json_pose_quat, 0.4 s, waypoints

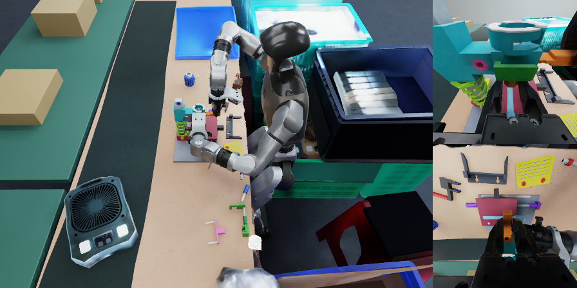R 222 -30 157, 3 0 -100, 4 100 0, 14. L 289 -28 114, -1 -96 -30, -100 2 -4, 24. Camera 260 737 948, -3 -61 -79, -100 5 0
{"right": {"position": [0.222, -0.030, 0.157], "rotation": [0.017, 0.021, 1.000, 0.002], "gripper": 0.014}, "left": {"position": [0.289, -0.028, 0.114], "rotation": [0.412, 0.555, -0.583, 0.427], "gripper": 0.024}}

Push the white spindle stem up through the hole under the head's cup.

{"right": {"position": [0.233, -0.030, 0.158], "rotation": [0.013, 0.022, 1.000, 0.001], "gripper": 0.000}, "left": {"position": [0.289, -0.029, 0.115], "rotation": [0.413, 0.552, -0.584, 0.428], "gripper": 0.000}}
